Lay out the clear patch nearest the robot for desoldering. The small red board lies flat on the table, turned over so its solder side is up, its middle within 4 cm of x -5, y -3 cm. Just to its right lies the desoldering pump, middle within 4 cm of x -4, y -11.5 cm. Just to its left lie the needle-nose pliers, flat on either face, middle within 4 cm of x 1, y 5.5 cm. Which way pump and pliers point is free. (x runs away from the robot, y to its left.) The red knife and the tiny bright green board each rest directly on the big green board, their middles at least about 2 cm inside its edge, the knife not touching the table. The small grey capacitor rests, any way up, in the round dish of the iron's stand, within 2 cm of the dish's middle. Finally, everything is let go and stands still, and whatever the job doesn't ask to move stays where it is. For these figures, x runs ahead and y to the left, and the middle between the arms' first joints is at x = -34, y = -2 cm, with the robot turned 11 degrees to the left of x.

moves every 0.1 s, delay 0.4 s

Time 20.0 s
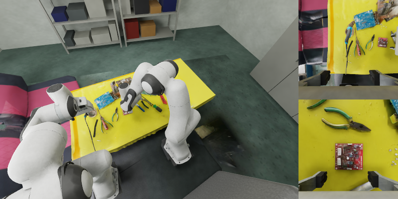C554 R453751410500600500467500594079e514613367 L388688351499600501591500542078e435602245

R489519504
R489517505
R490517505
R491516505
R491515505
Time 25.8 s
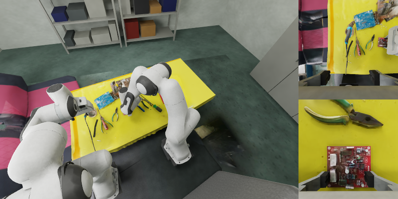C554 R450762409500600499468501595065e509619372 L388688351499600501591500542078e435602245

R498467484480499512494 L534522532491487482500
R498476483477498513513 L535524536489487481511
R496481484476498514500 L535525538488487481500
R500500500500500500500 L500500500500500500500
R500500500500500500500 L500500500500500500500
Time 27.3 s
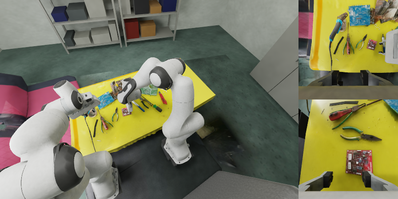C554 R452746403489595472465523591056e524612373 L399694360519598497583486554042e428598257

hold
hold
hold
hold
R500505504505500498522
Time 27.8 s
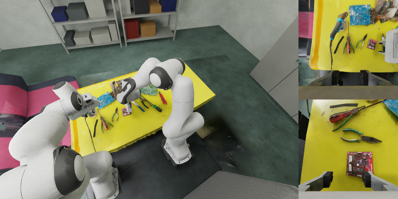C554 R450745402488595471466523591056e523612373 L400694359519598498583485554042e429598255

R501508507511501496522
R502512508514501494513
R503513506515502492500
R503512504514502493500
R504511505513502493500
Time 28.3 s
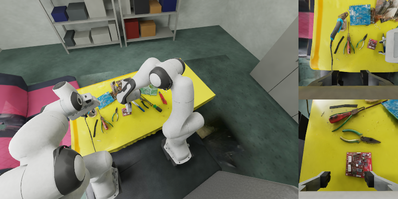C554 R450745403487596474466520592079e522612372 L399694359519598497583486554042e429598255

R505510506513502493500
R505510507513502493500
R505508505510502495500
R504507502506501497500
R504506500503501498500
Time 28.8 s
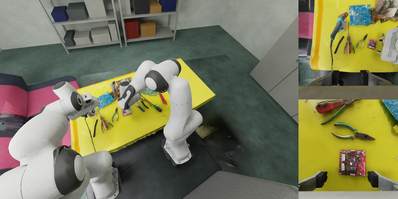C554 R449749405494599491468507595078e517612369 L399694359519598497583486554042e429598255

R505505501
R506505502
R505505502
R504505501
R502504500
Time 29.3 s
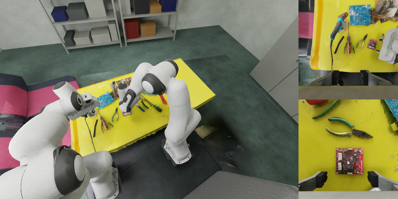C554 R449750406497600498469501595078e514612367 L399694359519598497583486554042e429598255

R500503499
R499502499
R499502500 L500499501
R499502500
R499502501
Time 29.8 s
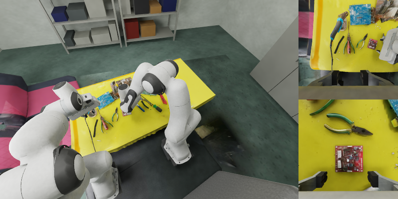C554 R451750406498600499470500595078e514613367 L399694359519598497583486554042e429598256

hold
hold
hold
hold
hold
hold
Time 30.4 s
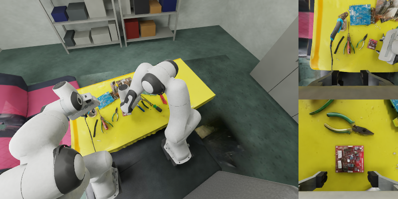C554 R451751406498600499470500595078e514613367 L399694359519598497583486554042e429598256

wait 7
R498509500
R497516500500500498500
R496519500
R495521500
R494519500
R495516501
R496510501
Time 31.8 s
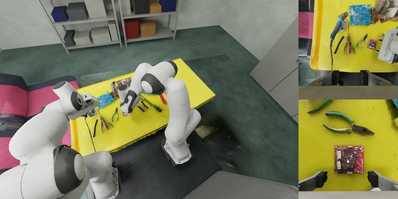C554 R450753406500600499469500595078e512614368 L399694359519598497583486554042e429598256

R497507501
R498506501
R499504501
R499504501
R499503501
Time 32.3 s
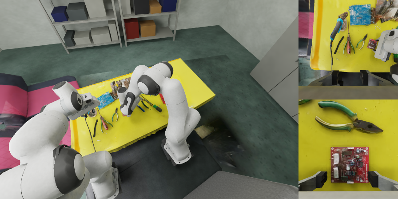C554 R449759406500600499469501595078e509618371 L399694359519598497583486554042e429598256

R499502501
R499502500
hold
R499501500
hold
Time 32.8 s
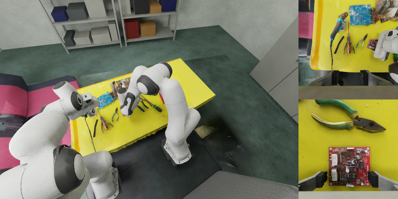C554 R449761406500600499469501595078e508620371 L399694359519598497583486554042e429598256

R499501501
hold
R499502501
R499502500
R499502500
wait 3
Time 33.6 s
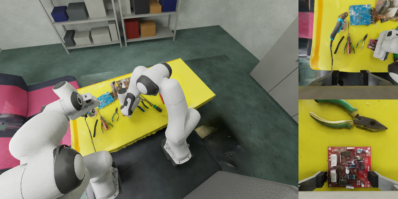C554 R449762406500600499469501595078e507620372 L399694359519598497583486554042e429598256

hold
hold
hold
hold
hold
R500500500500500500478
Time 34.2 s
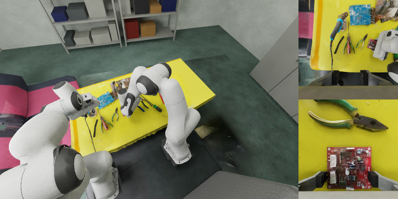C554 R449762406500600499470501595078e507620372 L399694359519598497583486554042e429598256

R500500500500500500478
R500500500500500500491
R500500500500499500492
R500500500500499500492
hold
hold
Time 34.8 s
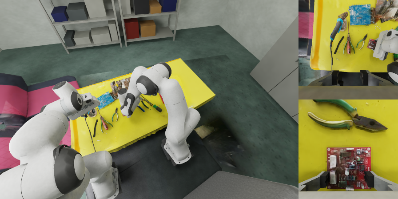C554 R449762406500600500470500595065e508620372 L399694359519598497583486554042e429598256

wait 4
R500486497496500502490
R499473494493500504490
R499461490489499506490
R501452488486499507490
R505453487482499509490
R508458485479499510490
R510466482477498512490 L510505509498496495500
R510471481476498512490 L519511518495493490500
R508474480476498513490 L528516528493489485500
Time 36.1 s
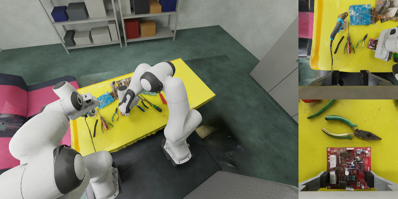C554 R445754404493599488468509594065e515617375 L399694359519598497583486554042e428598256

R506476479476498513490 L533520536491487482500
R502477478475498513490 L533522542490487481500
R500478478475499514490 L533522544489487481500
R497478479474499515490 L532522544489486481500
R494477481474499516490 L531521544489486481500
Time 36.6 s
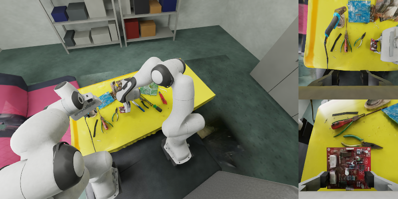C554 R447744400480590461464531588065e527614379 L405697362529596496577479560042e426597262

R493476482473499516490 L531521543489486482500
R492475482473499517490 L531520542489486482500
R492474483472500517490 L532521542489486482500
R492474483472500518490 L533521541489486481500
R492473483472500518490 L531524534492488485500
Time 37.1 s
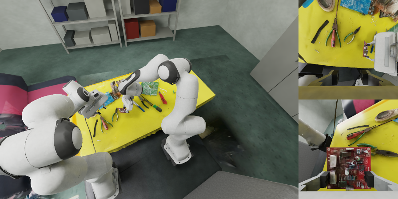C554 R448737393470571437457549576065e536616384 L418704373551586491562471573042e421596280

R491472484473500518490 L529525528494491489500
R492477488480501514490 L521519520496494494500
R492482493486502510490 L518517515498496497500
R493485497492502507490 L515515513499496499500
R494485498495502506490 L515515511500496499500
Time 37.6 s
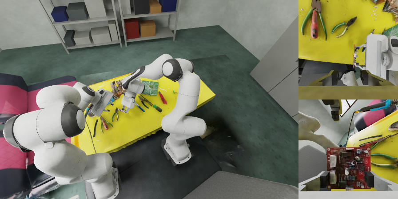C554 R448731387463544418447562557065e542622392 L429712383568573490546469583042e417598296

R495485498496501505490 L511513510500496500500
R496485498496501505490 L510513509500496500500
R498488499497501504490 L508513508500496500500
R500493500498501503490 L508513507500496500500
R501497500 L508513507501497500500
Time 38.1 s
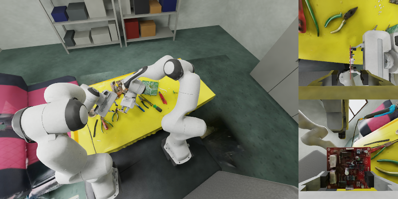C554 R446730385460534415443564552065e545627396 L435716385570571489544470584042e417600302

L509513506501497500500
R501501498 L509513505501497500500
R500502497 L508513505501497500500
R500502497 L505511505501497500500
R500502497 L503509505501497500500
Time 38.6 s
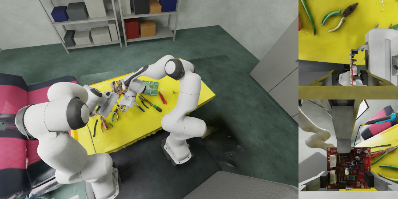C554 R445726386458530414441563551065e546627396 L438719385570571489544470585042e418600304

R500502497 L501507505501497500500
R500502498 L501506505502497500500
R500501499 L501506506502497500500
L501506505502497500500
L501506504
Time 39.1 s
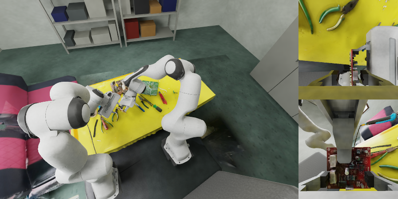C554 R446726385458529414441563551065e546627396 L440721385570571488544471585042e418601305

L501505502
L500503501
hold
hold
hold
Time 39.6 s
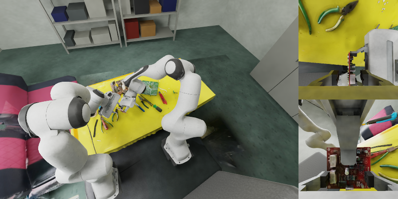C554 R446726385458529414441563550065e546627396 L440722386570571491542470586042e418601306

L499498501
L499498501
hold
hold
L499498501
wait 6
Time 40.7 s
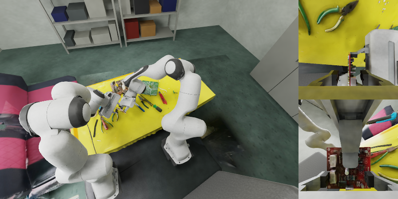C554 R445726385458530414441563551065e546627396 L440722386570571492542469586042e418602306

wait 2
L501499499499500500460
L501499499499500500460
L501499499499500500474
L500500498499500500488
L501500498499500500488
L501500498499500500488
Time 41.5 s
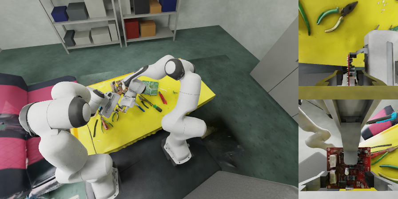C554 R445726385458530414441563551065e546627396 L440722387570571492541469586013e418602306

hold
hold
R500500500501500499514
R500500500501500499514
R500500500501500499512
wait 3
R507496512
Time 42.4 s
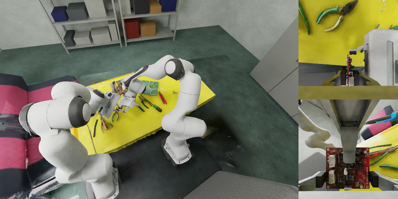C554 R445727385458530414441563551079e546627396 L440722386570571491542469586013e418602306

R513491524
R520488535
R526486542
R531490541501504495500
R535495537502509489500
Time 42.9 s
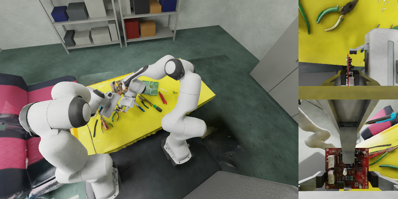C554 R446726386457531415442563552078e546626395 L440722386570571491541470586013e418602306

R538501530503513484500 L506505498495498506490
R541504524504515482500 L513511496489495511490
R542507520505517480500 L521516494485493516490
R543508517506518480500 L527518493483492518490
R543508516506519479500 L529520493483492519490
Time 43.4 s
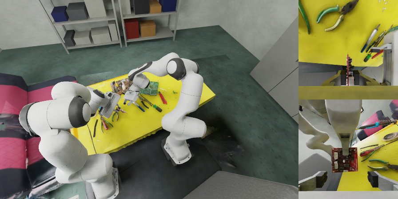C554 R454723401452535419451565558078e549622392 L440722386570571491541471587013e419602307

R543507516506519479500 L528521494483491519490
R543507516505519479500 L525523495482491518490
R543507516505520480500 L524525496482491518490
R543508516505520480465 L524526497482491518490
R543509516505520480465 L526527500482491518490
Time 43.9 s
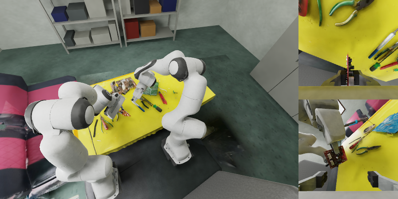C554 R467727410445552434481568570078e551614383 L449727382554582480535500594013e422602307

R543509515504520480480 L528527503482491517490
R542509515504520480500 L529527503481491517490
R541509515504520481508 L529527502480491517490
R541509515504520481500 L528526502479491517490
R541509515504519480500 L527526502479491517490
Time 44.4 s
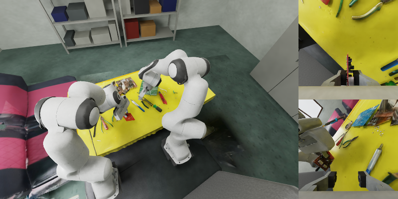C554 R480729419446570453515563576035e549607373 L457733378537587467519528594013e427604311

R541510515504518479500 L527526502479492517490
R540511514504518479500 L525527502479492517490
R539511514504518479500 L525528502480492517490
R539511514504518479500 L518531505485494512490
R540511514504517479500 L512533507491497506490
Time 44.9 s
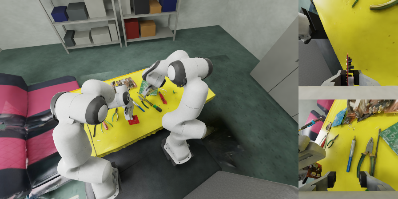C554 R495732428453584472548551572043e548603367 L467739374522584450498552586013e432610320

R539512514504518480500 L506531507495499502490
R539512514504518480500 L502526507496500501490
R537515513504518481500 L501518507
R535517513504518481500 L503512507
R534523513503515484500 L504509507499501500540
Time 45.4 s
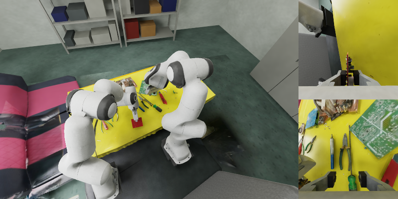C554 R507735435469594487573533561043e547602365 L473747373515578439483563576013e437617328

R533529513502513487500 L504507506499501500540
R532538513501511489500 L504507506499501500540
R531545514500510490500 L503507505499501500540
R520539511499506493500 L501506510499501500524
R509530508498503496500 L498504515499501500514
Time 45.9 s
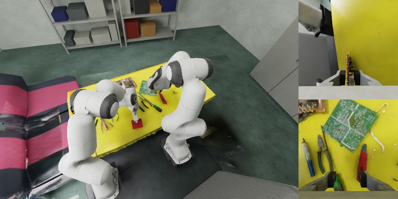C554 R522737443491600500591508541043e547604367 L472750374515577438482564575038e438620332

R502521506498501498500 L496499520499501499500
R499514504 L494496523500502499500
R500512503 L494488521502509496500
R501512502 L494481518505516494500
R501512501 L492477513506522491500
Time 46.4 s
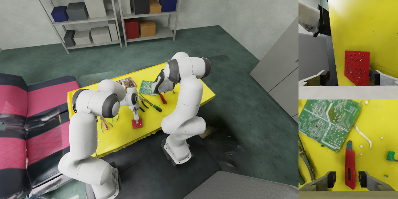C554 R530746446498600502594501533043e547607373 L473753378513577437483564575079e439623334

R501510501 L491475510507525490500
R500507501 L486477504508526490500
R500503501 L481480501508526489500
L474485497508526489500
R500497500 L469490493509526489500
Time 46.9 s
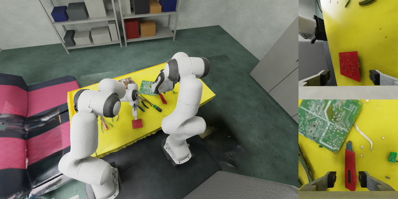C554 R530748446499600501594500533043e547608376 L470749385505580440499560580079e439624335

R500496499 L465494491509526489500
R500497499 L464495489509526489500
R501497498 L464494489509526489460
R501497498 L464494489510526489460
R501497498 L465493489510527489466
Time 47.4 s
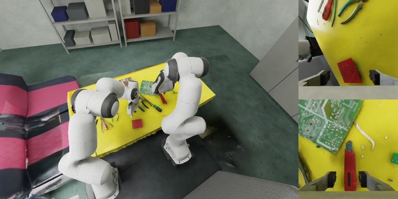C554 R530749447499600500594500533043e547609377 L463747388495585447531552580079e437621332

R501497498 L465493488510527489487
R501497498 L465493487509527489508
R501497498 L465493487509527489500
R501498498 L464494487509527489500
R501499497 L464494488510527490500
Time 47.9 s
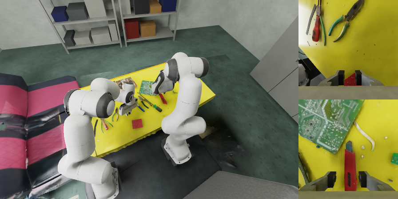C554 R530749447499600500594500533043e547609377 L452748389489590457557541571023e434617330

R501500497 L464494487510526490500
R501500496 L465494487510526490500
R500500497 L465493487510527490500
L465493487510527491500
L465493487510527491500
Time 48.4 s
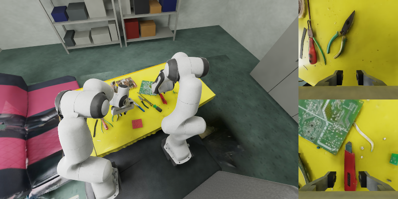C554 R530749447499600501594500533043e547609377 L440750389487595470581527551026e429613326

L466493487510527491500
L468493487509525491500
L472492487508523493500
L477492487507519494500
L486491487506514495500
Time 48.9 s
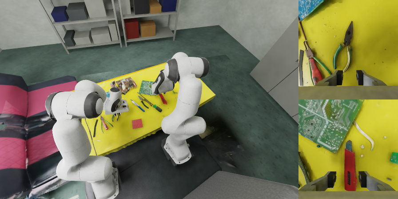C554 R530748446500600501594500533043e547609377 L427751390491598485597512522026e423611323

L490491488505512496500
L492491488505511496500
L491491489505510496500
L489491488505510496500
L488491488505510496500
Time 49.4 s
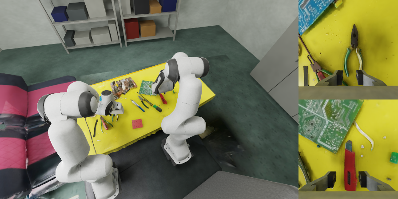C554 R530748446500600501594500533043e547609377 L419752389495600492600505503026e418610322

L488491488505509496500
L492491488504507497500
L495491488504504498500
L499491489503502498500
L500491489503502498500
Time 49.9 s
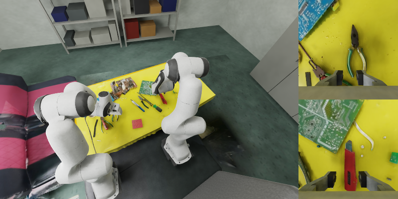C554 R530748446500600501594500533043e547609377 L416752389498600497599502490026e415610322

L500491489503502498500
L499491489503501499500
L498491488
L498493490
L500495493
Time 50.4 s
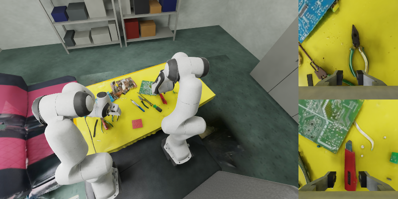C554 R530748446500600501594500533043e547609377 L415752389499600498599501487026e414610321

L501498497
hold
L501503502
L500504503
L500504503
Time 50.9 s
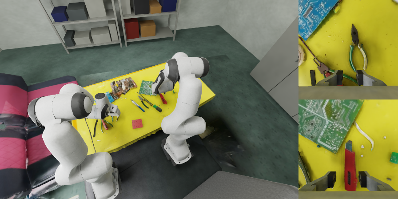C554 R530748446500600501594500533043e547609377 L414749386499600500599501487026e414608318

L500504503
L500504503
L500504503
L500504503
L500504503
L500503503
L500502503
L500501503
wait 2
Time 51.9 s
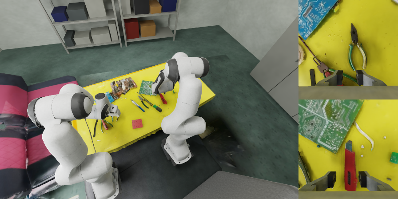C554 R530748446500600501594500533043e547609377 L415750386499600500599501486026e414607317

hold
hold
hold
R499509511 L501508505499501500500
R497515519 L502515511
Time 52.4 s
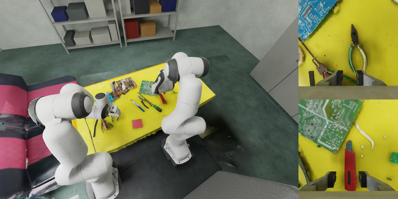C554 R530748446500600501594500533043e547610378 L415750387500600500599500487026e414609320

R496521526 L503520515499502500500
R496523526499499500500 L503521515
R497525523 L503522514
R498523520 L502521511
R499520517 L501518509
R500516514 L500514508
R501514511 L500511506
R502513508 L500509504
